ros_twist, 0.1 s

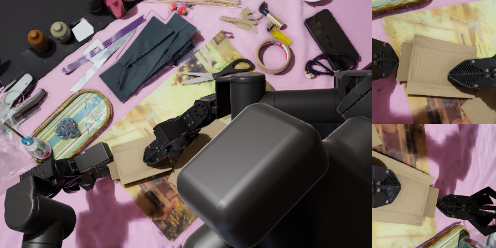R 270 59 23, 8 72 -69, 99 -10 0, 0. L 315 170 23, -9 -35 -93, -97 24 0, 0. Camera 90 79 1204, 15 -12 -98, -63 -78 0

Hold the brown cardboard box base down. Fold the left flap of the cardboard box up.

right_twist: {linear: {x: 0.000, y: 0.000, z: 0.000}, angular: {x: 0.00, y: 0.00, z: 0.00}}
right_gripper: {position: 0.000}
left_twist: {linear: {x: -0.016, y: -0.034, z: 0.028}, angular: {x: 0.00, y: 0.00, z: 0.00}}
left_gripper: {position: 0.000}
